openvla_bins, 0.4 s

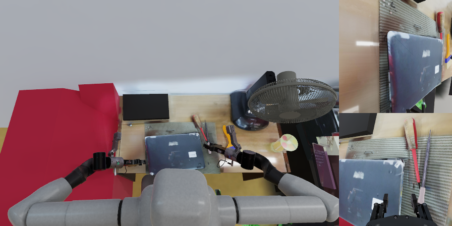R 227 185 1163, -57 -15 80, 81 0 58, 45. L -155 279 1123, 67 18 72, 73 -34 -60, 31. Camera 1223, 2 -38 -92

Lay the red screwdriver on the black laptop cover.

122 98 145 147 158 109 161 128 128 128 128 128 128 109
